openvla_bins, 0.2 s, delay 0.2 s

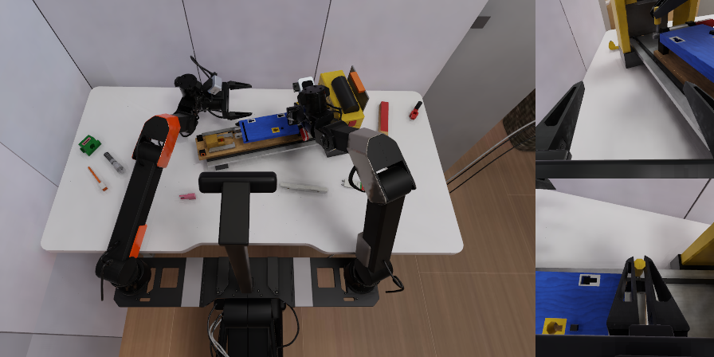R 91 -223 974, -22 -50 84, 97 -21 12, 9. L -62 -249 1023, 100 -2 3, 3 94 -33, 96. Camera 896, 2 -46 -89

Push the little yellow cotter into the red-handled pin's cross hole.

128 130 132 129 128 128 0 128 128 128 128 128 128 255
